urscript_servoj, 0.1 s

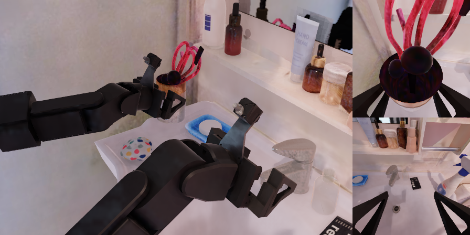R joints -2 6 -3 -119 -5 -1 55, 443 -239 233, 92 -3 -39, -2 -100 3, 99. L joints 15 -10 -28 88 9 38 -29, 539 185 140, 93 18 -32, 19 -98 0, 74. Camera 52 -587 636, 47 71 -52, 84 -55 0
servoj([-0.0422, 0.1045, -0.0471, -2.0726, -0.0853, -0.0094, 0.9515]) # right
rq_move(2) # right
servoj([0.2695, -0.1691, -0.4807, 1.5420, 0.1638, 0.6559, -0.5000]) # left
rq_move(66) # left

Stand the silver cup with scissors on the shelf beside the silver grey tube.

servoj([-0.0470, 0.1031, -0.0454, -2.0752, -0.0831, -0.0104, 0.9588]) # right
servoj([0.3131, -0.2307, -0.5175, 1.6779, 0.1951, 0.5515, -0.6072]) # left
rq_move(170) # left
